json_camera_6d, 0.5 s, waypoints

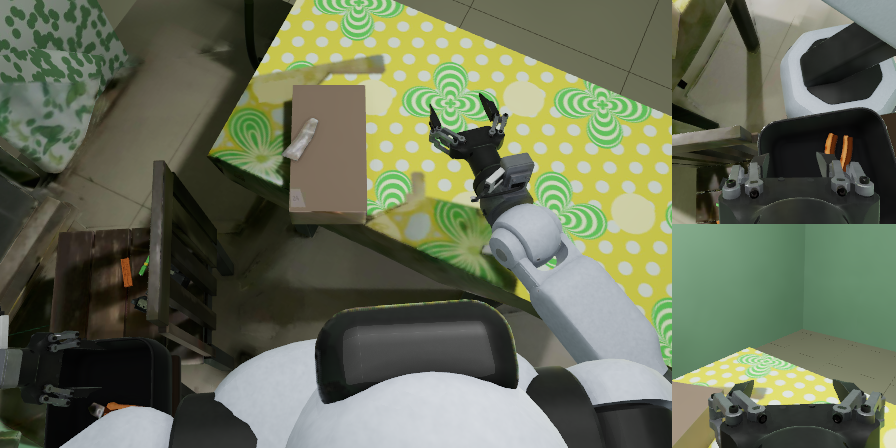R 207 -214 1020, -23 -81 55, 97 -22 7, 89. L -353 214 869, 38 23 90, -3 97 -23, 55. Camera 1736, 0 -32 -95
{"right": {"position": [0.207, -0.214, 1.020], "rotation": [-0.063, -0.547, -0.835, 0.972, -0.224, 0.073], "gripper": 0.089}, "left": {"position": [-0.353, 0.214, 0.869], "rotation": [0.924, -0.058, -0.379, -0.034, 0.972, -0.234], "gripper": 0.055}}

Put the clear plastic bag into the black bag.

{"right": {"position": [0.207, -0.214, 1.020], "rotation": [-0.064, -0.547, -0.834, 0.972, -0.225, 0.073], "gripper": 0.090}, "left": {"position": [-0.285, 0.101, 0.905], "rotation": [0.794, -0.414, -0.445, 0.473, 0.881, 0.025], "gripper": 0.055}}
